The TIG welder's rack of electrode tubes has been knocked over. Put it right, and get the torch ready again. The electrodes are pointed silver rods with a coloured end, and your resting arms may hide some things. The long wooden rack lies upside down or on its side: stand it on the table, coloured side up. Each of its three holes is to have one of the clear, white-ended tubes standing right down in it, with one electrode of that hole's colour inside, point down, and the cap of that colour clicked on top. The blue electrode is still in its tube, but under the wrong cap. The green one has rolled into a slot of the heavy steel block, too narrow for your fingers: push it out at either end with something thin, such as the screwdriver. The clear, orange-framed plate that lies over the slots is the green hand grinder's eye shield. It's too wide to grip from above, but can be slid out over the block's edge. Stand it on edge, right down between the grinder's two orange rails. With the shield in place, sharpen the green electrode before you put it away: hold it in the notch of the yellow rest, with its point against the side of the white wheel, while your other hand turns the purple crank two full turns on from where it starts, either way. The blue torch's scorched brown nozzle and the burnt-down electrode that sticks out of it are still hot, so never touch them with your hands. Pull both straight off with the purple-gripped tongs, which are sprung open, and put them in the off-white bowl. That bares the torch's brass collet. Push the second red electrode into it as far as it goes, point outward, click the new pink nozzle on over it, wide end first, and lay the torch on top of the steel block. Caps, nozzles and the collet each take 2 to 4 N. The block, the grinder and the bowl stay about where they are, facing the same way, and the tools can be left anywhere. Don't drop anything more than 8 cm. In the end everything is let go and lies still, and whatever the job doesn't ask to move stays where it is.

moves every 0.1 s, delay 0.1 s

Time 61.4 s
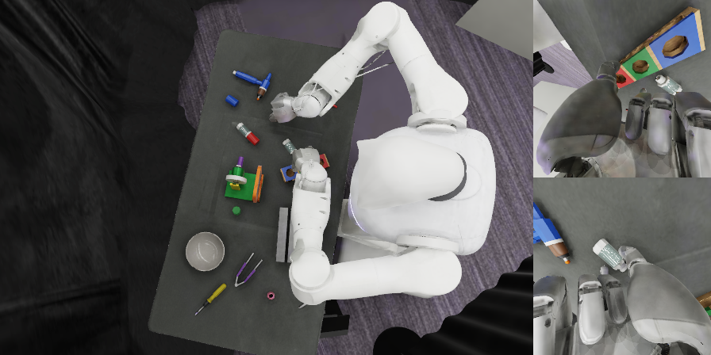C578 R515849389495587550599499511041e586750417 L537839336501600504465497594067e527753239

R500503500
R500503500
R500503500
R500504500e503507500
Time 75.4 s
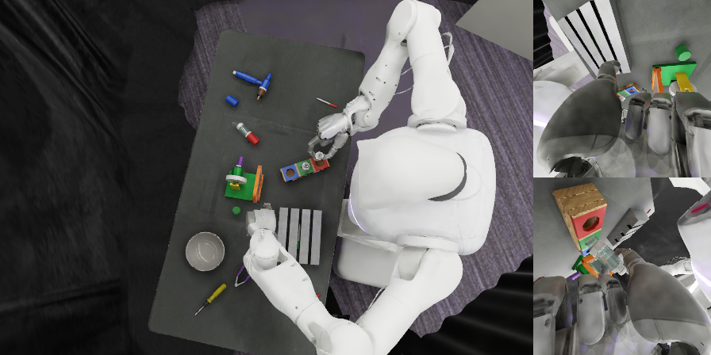C578 R546828339470561427594505465026e607754422 L499812281501600503465497594067e545731200

R506504497489506499490
R504512498493503499490e507518496
R503513498497501499490
R502512499
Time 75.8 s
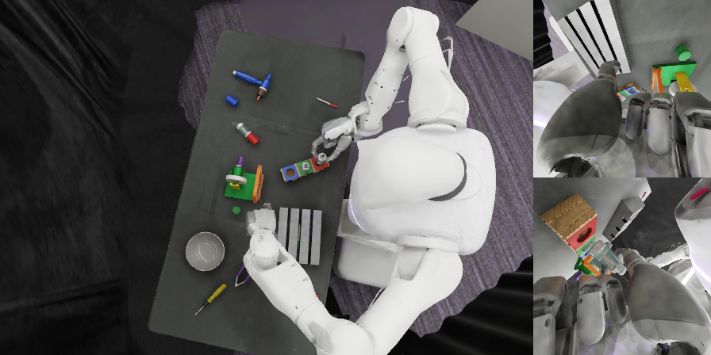C578 R548831337465550421591498458026e608759421 L499812281501600503465497594067e545731200

R500506500
hold
hold
hold
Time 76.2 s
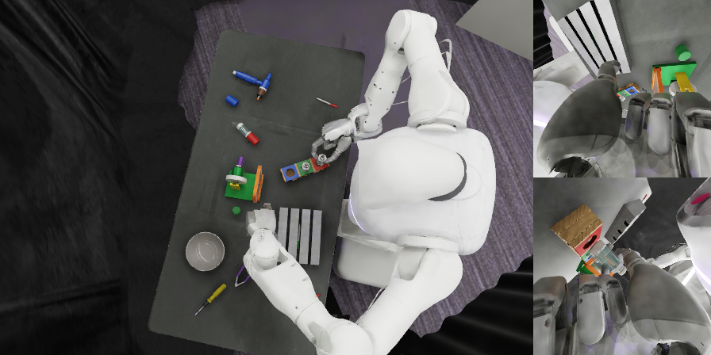C578 R549833337465550421591498458026e608762420 L499812281501600503465497594067e545731200

R500504500
R500507500502500500490
R501507500
R500506500
R500509500
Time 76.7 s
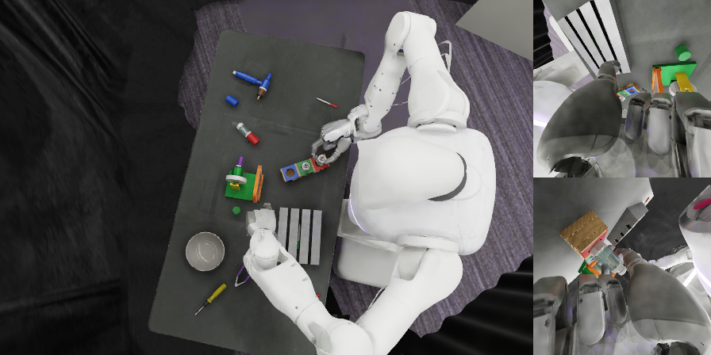C578 R549835337465552422591498458026e608763419 L499812281501600503465497594067e545731200

R500513500
R500513500
R500511500e507511496
R500506499e508507498
